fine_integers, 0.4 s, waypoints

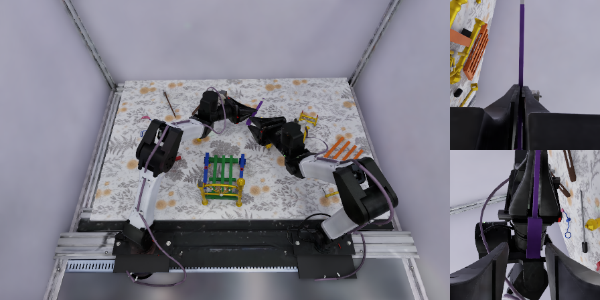R 391 -78 175, 86 45 -23, -28 4 -96, 35. L 475 -84 142, 41 -90 -17, 30 -5 95, 4. Camera -180 10 949, 51 2 -86, 0 -100 -2
39054,-7760,17513,-15015,10897,-6604,3543,47456,-8354,14199,16461,5832,1258,367

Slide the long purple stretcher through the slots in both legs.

38975,-7694,17441,-15064,10841,-6542,0,47600,-8350,14443,16423,5736,1280,0
